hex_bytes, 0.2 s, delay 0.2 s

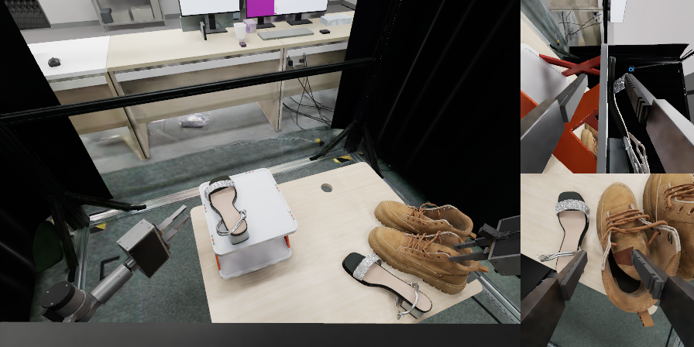R 522 611 302, -39 88 26, 71 11 70, 48. L -220 606 417, 54 1 84, 0 -100 0, 40. Base. Camera 779, 0 72 69, 100 -1 0

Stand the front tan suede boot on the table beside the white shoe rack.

80180490E8008008007F78008008008008008008FF800800800
